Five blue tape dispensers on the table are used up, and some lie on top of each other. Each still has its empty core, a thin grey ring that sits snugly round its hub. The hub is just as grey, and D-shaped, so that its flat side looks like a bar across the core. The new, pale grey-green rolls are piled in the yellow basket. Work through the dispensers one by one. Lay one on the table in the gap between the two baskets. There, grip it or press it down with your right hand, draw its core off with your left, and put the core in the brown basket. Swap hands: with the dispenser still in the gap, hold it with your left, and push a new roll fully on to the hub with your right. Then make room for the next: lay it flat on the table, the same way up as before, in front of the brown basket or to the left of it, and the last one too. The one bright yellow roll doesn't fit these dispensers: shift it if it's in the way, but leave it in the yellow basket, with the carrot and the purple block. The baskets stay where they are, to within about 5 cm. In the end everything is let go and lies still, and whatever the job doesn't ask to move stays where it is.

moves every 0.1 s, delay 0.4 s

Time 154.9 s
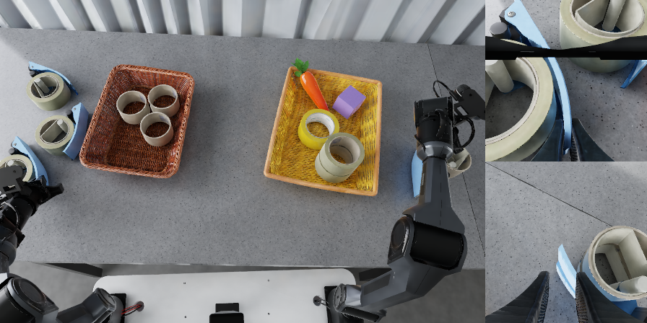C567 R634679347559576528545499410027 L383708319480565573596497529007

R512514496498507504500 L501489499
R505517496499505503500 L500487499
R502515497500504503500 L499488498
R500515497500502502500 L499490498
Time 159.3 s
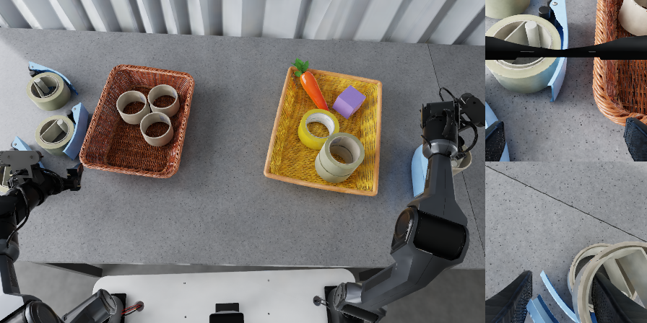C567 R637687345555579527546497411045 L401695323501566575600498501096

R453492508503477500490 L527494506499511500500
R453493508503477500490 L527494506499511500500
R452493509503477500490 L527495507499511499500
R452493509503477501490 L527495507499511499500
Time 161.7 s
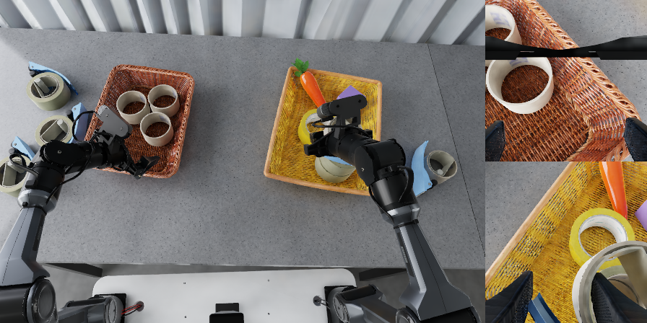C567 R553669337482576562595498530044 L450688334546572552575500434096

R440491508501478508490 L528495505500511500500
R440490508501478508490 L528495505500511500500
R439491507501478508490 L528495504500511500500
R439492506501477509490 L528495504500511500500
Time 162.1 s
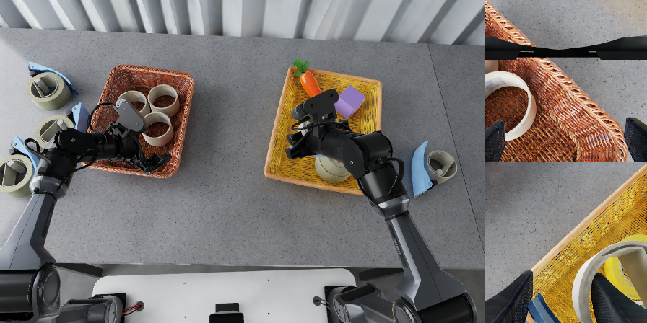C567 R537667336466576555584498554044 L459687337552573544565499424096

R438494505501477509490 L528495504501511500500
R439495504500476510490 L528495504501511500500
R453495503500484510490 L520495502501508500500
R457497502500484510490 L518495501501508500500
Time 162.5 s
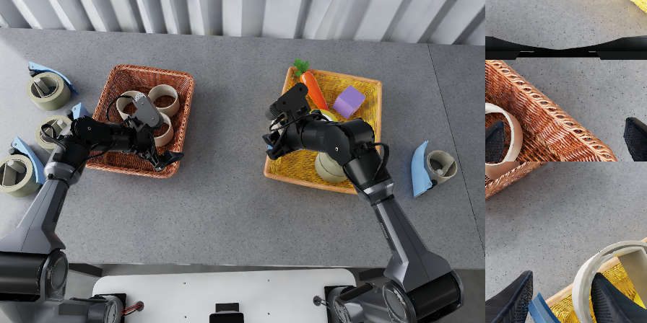C567 R522665336453576545568499573044 L467687339556574537556498417096

R458499502500485510490 L517495501501507500500
R458499502499484510490 L518494501501507499500
R465497502499489510490 L513494500501505499500
R470497501499491510490 L510493500501504499500
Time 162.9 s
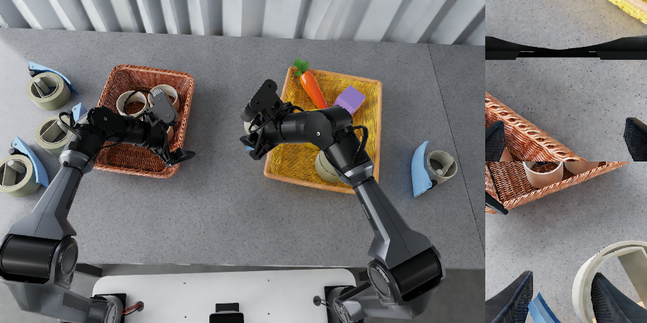C567 R511667336445576533551500586044 L474688340559575531548498412096

R472497500499492511490 L508492500502503499500
R471497500499492511490 L508492500502503499500
R472496500498492511490 L508493499502503499500
R473495500498493510490 L507493499502503499500
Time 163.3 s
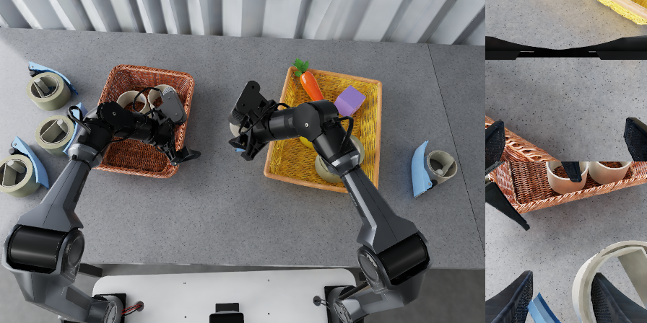C567 R505670336441576525539500592044 L477688341560576527543498410096

R474494499498494511490 L507492499501503499500
R475494499498494511490 L507492499501503499500
R475493499498494511490 L507491499501502498500
R477492499498496511490 L506492498
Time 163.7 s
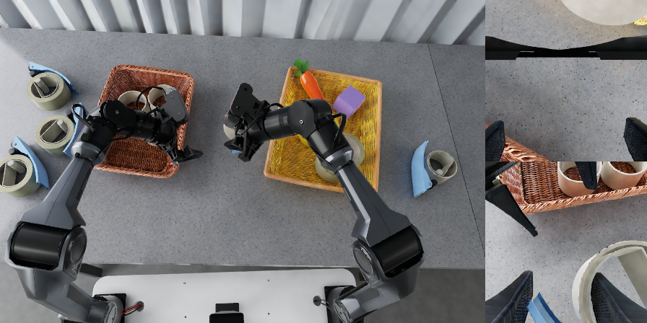C567 R502673336439576520531501595044 L479689342560576526541498409096

R479489498498498511490 L505491499
R480488498498499511490 L505491499
R481488498498499511490 L505491499
R481488498498499511490 L505491499
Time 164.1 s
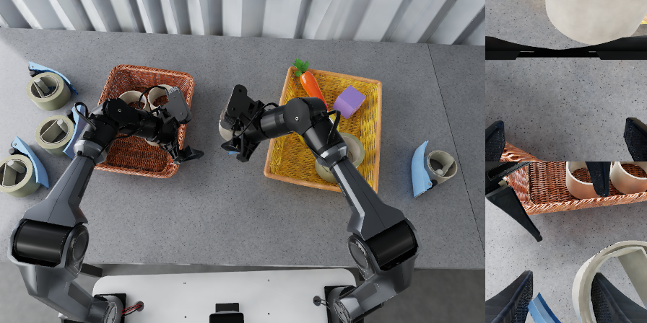C567 R500675336437576516526501596044 L479689342560576525540498408096

R481488499498499511490 L504491498
R483489499498500510490 L503493498
R486490500498500508490 L502494499
R490491499499500506490 L501496499
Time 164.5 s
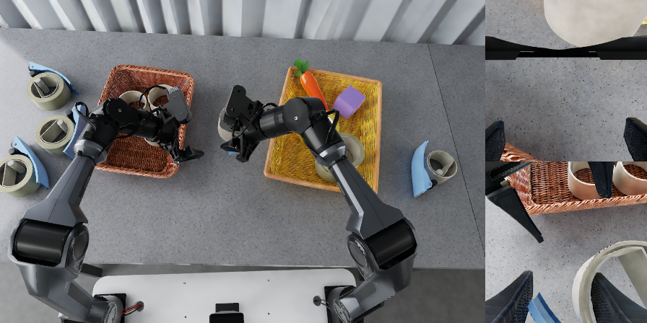C567 R499675336437576516526501597044 L480689342560576525540498408096

R494494499499500504490 L500497500
R497496499
R499498499
hold
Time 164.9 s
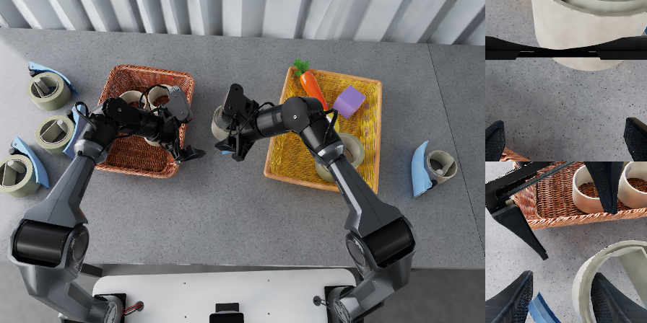C567 R496673336432572515525504597044 L481687342562575525539498408096

hold
hold
R503511499500497498490
R505522498500493497490
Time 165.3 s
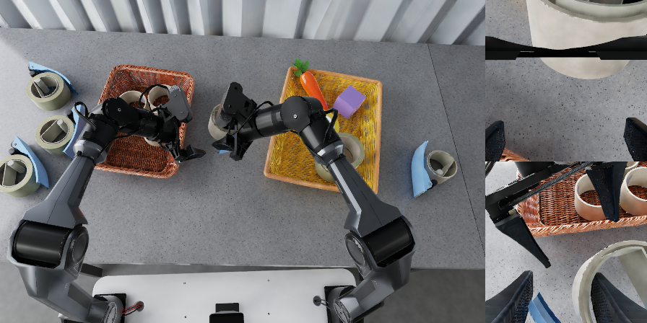C567 R495672335430570514525505597044 L481687342562575525539498408096

R507534497500489495490
R508544496499487493490
R508547497499485492490
R507547496499484492490
R505547495498483492490
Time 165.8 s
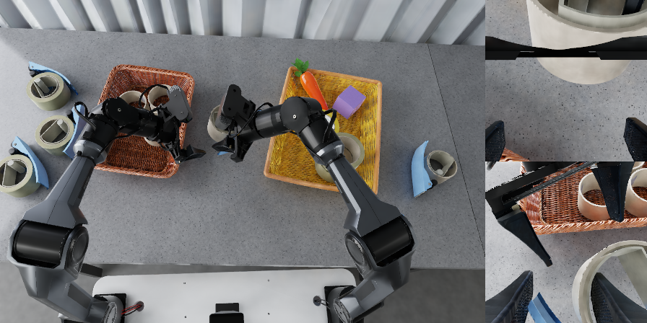C567 R495676334431571511518503598044 L481687342562575525539498408096

R504544493498484492490
R504532492497488494490
R505526492498490495490
R505523491498491496490
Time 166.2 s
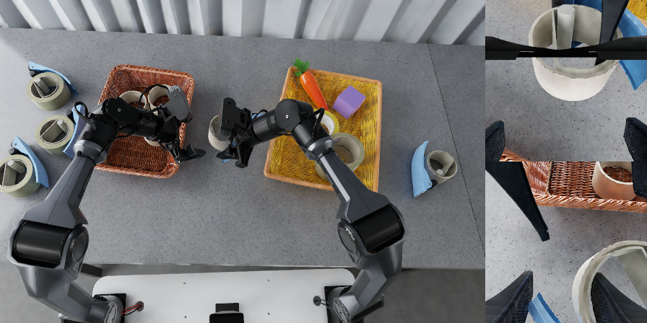C567 R496688335434575503505500600044 L481687342562575525539499408096

R505523490497491496490
R505520490497493496490
R505517492497496497490
R504514493498498497490
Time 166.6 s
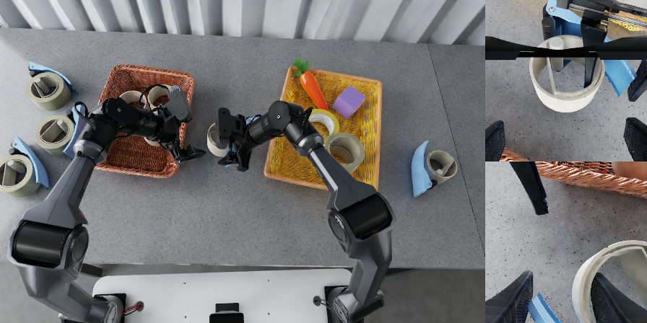C567 R496699336438578496492499600044 L481687342562575525539499408096

R504513494498498498490
R504513495498499498490
R504511493497498498490
R504508491497498498490
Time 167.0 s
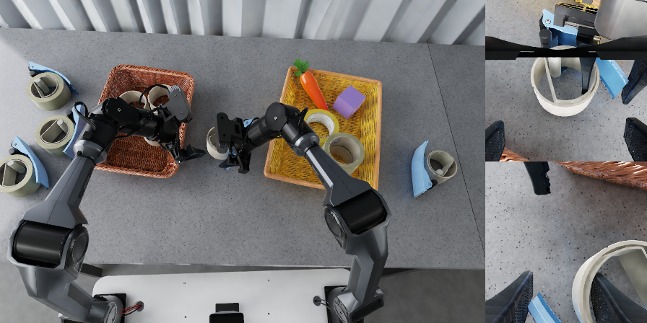C567 R496703336439579494489499599044 L481687342562575525539499408096

R503506490497498498490
R503504490497498498490
R503505493497499499490
R504506496498499499490
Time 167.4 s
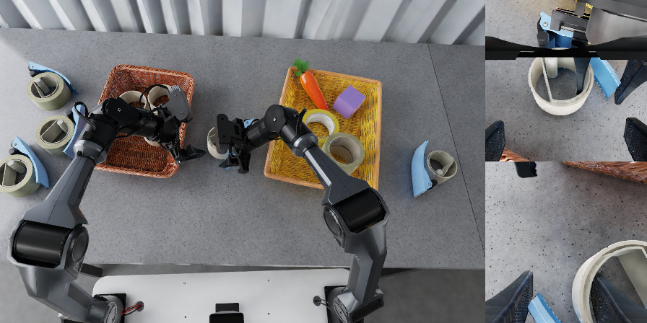C567 R496705337440580495489497599044 L481687342562575525539498408096

R503505496
R502504496
R502503495
R502503495
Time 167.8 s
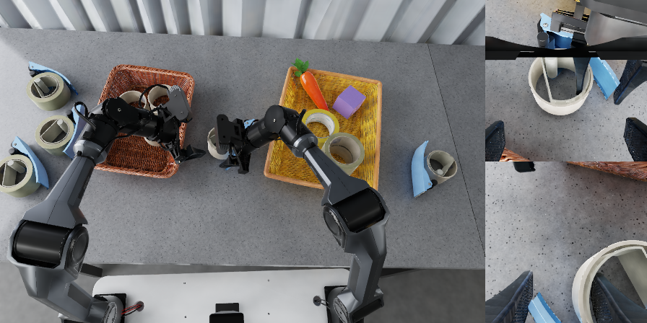C567 R496706337440580496489498599044 L481687342562575525539498408096

R502502495
R502502495
R502502495
R502502495
R502502496
R502502496
R502501497
R501501497
R501501497
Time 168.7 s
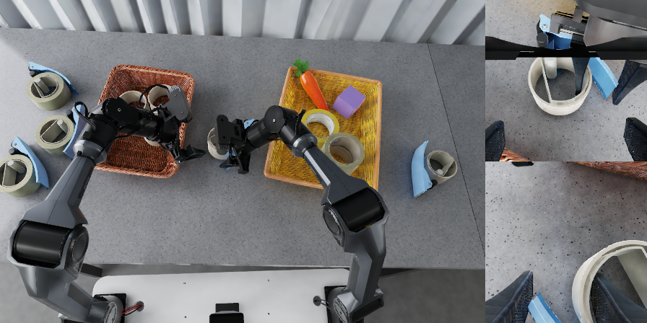C567 R496707337440580496489497599044 L481687342562575525539498408096

R501501497
R501501498
hold
hold
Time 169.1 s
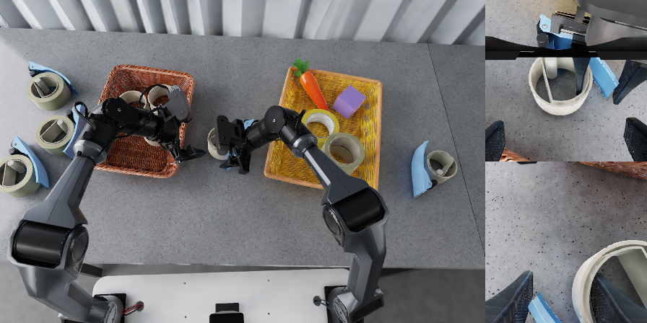C567 R496707337440580495488497599044 L481687342562575525539498408096

hold
R500501499499501499522 L503503502501501500500
R500501499499501499522 L505506504501502499500
R500491501500500500514 L507510507501503498500
R499481504 L510514510501503497500
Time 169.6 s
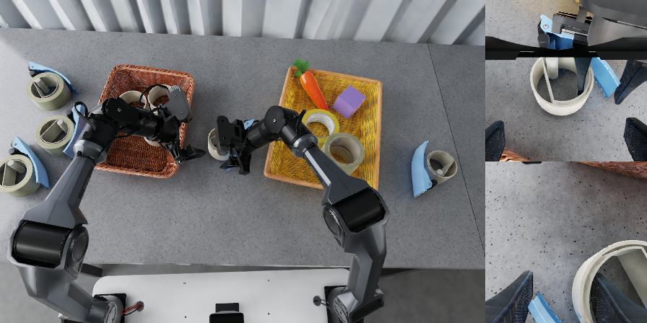C567 R496707337440580495488497599044 L481687342562575525539498408096

R500473507503502501500 L511517511501502497500
R502469509504505501500 L511517512501502497500
R510471519504510501500 L511515511501502497500
R518474528504513502500 L511514510501503497500
